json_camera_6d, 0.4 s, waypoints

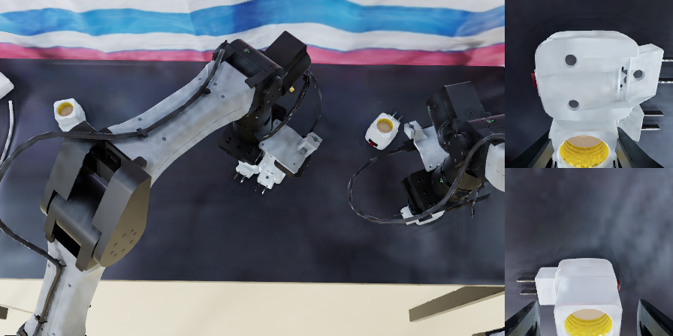R 286 52 838, 2 35 94, 94 -32 10, 65. L 3 -32 876, 3 35 93, -51 81 -29, 37. Camera 855, -2 -36 -93
{"right": {"position": [0.286, 0.052, 0.838], "rotation": [-0.332, -0.882, 0.333, 0.943, -0.317, 0.101], "gripper": 0.065}, "left": {"position": [0.003, -0.032, 0.876], "rotation": [0.858, 0.470, -0.209, -0.513, 0.809, -0.288], "gripper": 0.037}}

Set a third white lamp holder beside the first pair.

{"right": {"position": [0.286, 0.052, 0.838], "rotation": [-0.333, -0.882, 0.334, 0.943, -0.317, 0.101], "gripper": 0.000}, "left": {"position": [0.003, -0.032, 0.876], "rotation": [0.859, 0.470, -0.204, -0.511, 0.809, -0.291], "gripper": 0.053}}
